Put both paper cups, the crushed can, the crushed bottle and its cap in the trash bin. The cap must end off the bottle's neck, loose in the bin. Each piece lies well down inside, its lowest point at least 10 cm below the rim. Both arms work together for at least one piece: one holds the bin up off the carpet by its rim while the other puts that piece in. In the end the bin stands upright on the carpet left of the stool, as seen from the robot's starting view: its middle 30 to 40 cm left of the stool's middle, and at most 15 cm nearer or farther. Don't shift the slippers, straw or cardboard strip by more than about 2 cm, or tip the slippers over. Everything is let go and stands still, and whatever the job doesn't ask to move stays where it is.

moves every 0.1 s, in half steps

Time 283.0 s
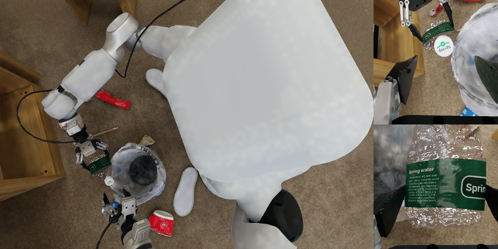C580 R409714245523565428420470447084e451660365 L434687224445562555579561511067e517565155

hold
hold
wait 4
L497506503500500500482
L493510508500500500482
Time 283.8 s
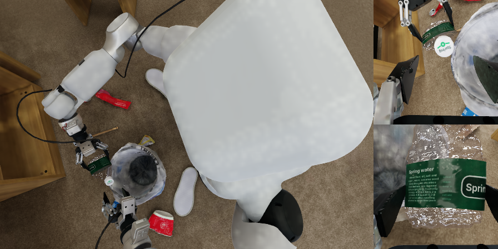C580 R409714245523565427421470447084e451660365 L433688225445563555579561510064e516565155

L481522517499500502486
L473530527499500502495
L472536530
L468534531
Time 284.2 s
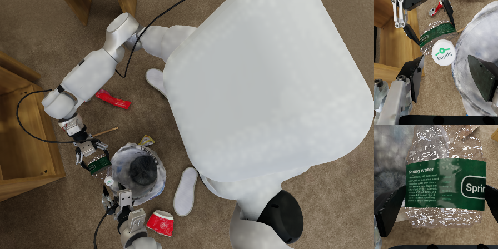C580 R409714245523565427421470447084e451660365 L429693229444563555579561510053e507570156

L475524523
L482514515e481522500
L489508507e493516495
L492504504
